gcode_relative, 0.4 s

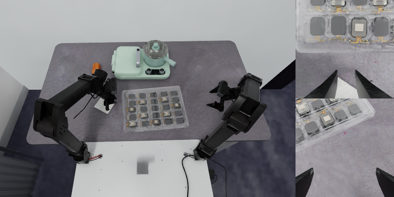R 279 -384 125, 24 57 -79, 92 -39 0, 87. L 293 153 92, 7 -40 -92, -100 -9 -3, 24. Camera -145 -11 916, 48 -3 -88, -3 -100 2

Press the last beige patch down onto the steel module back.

T1 G91 G1 X0.0 Y0.0 Z0.0 A0.0 B0.0 C0.0 S87.8
T2 G91 G1 X0.9 Y15.6 Z6.2 A-0.4 B0.7 C0.6 S24.0
